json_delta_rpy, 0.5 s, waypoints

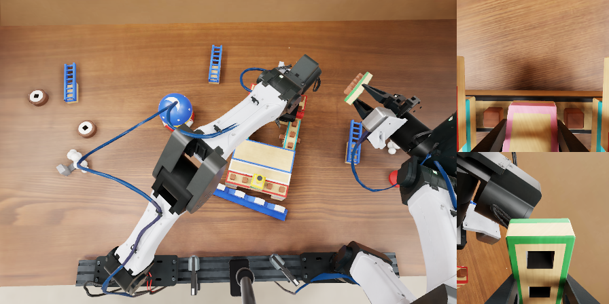R 345 -245 269, 80 59 -12, 43 -41 80, 31. L 414 -108 63, 34 -8 -93, -27 -96 -1, 31. Camera 61 29 780, 30 -1 -95, -2 -100 0

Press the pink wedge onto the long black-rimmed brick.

{"right": {"position": {"x": 0.0, "y": 0.2, "z": 0.1}, "grip": 0.00}, "left": {"position": {"x": -0.9, "y": -1.8, "z": 3.6}, "rotation": {"roll": 0.0, "pitch": -0.1, "yaw": -0.6}, "grip": 0.00}}
